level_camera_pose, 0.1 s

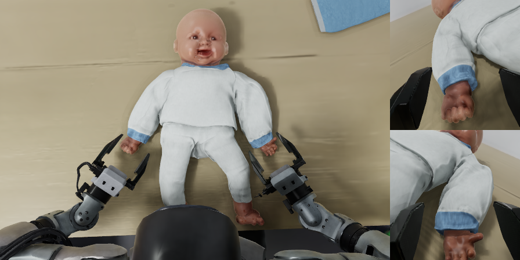R 147 795 61, -51 18 84, 81 -25 54, 65. L -141 798 57, 54 22 81, 78 24 -58, 66. Camera 861, -1 99 12, 100 1 0
R537699265449518584581475554065 L465699264554522581578524442066

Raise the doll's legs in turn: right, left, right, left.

R536696262437516576561448560066 L468697260561523576560549437066
